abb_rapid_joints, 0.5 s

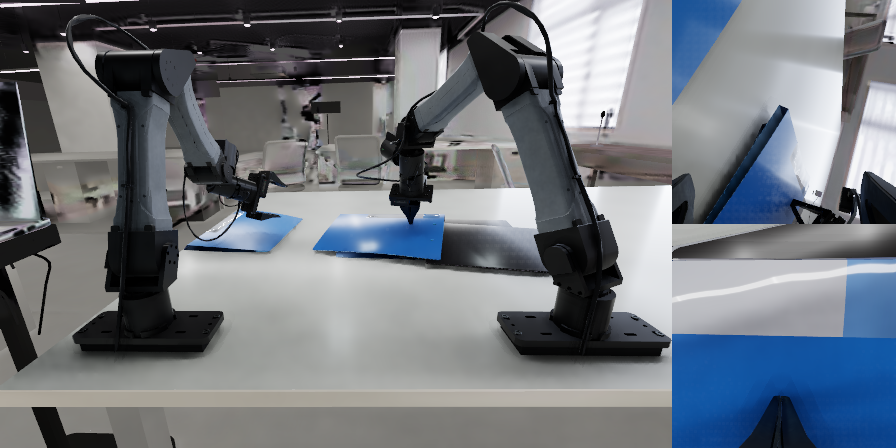R joints 26 118 87 -44 13 40, 420 -149 59, 33 -9 -94, -28 -96 -1, 1. L joints 1 107 52 22 42 -71, 455 208 106, 63 -66 -41, 34 -24 91, 83. Camera -408 8 307, 95 5 -30, 4 -100 -3
T_ROB_R: MoveAbsJ [26.0,117.7,86.8,-43.6,13.2,40.1], vmax, fine, tool0;
T_ROB_R: g_MoveTo 0.7;
T_ROB_L: MoveAbsJ [1.2,106.8,51.8,21.6,42.2,-70.9], vmax, fine, tool0;
T_ROB_L: g_MoveTo 82.5;

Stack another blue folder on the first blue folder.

T_ROB_R: MoveAbsJ [25.8,118.8,87.0,-44.3,13.0,40.4], vmax, fine, tool0;
T_ROB_R: g_MoveTo 0.2;
T_ROB_L: MoveAbsJ [-4.4,125.8,78.4,4.6,60.7,-53.4], vmax, fine, tool0;
T_ROB_L: g_MoveTo 83.2;
